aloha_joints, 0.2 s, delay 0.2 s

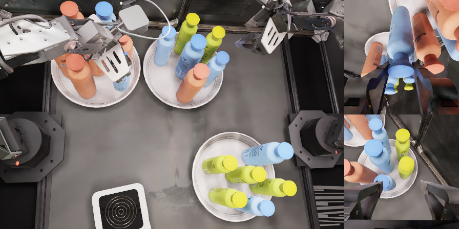R joints -35 -8 10 0 54 0, 254 -122 258, 31 46 -83, 83 -56 0, 65. L joints 29 -25 28 4 57 -4, 181 199 240, 24 -41 -88, 87 50 0, 34. Camera -109 192 846, 23 -18 -96, -5 -98 17
[0.498, -0.443, 0.491, 0.077, 0.999, -0.064, 0.51, -0.606, -0.134, 0.170, -0.006, 0.951, -0.002, 0.99]

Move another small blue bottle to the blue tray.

[0.436, -0.217, 0.310, 0.058, 0.958, -0.034, 0.00, -0.606, -0.134, 0.170, -0.006, 0.951, -0.002, 0.99]
